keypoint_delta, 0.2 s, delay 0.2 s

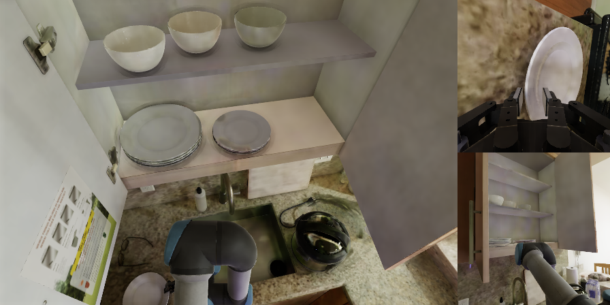R -263 1261 258, -69 70 -17, -68 -71 -17, 27. Camera 1455, 0 76 65, 100 0 0

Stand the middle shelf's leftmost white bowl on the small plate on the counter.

R527457508508507502493491498
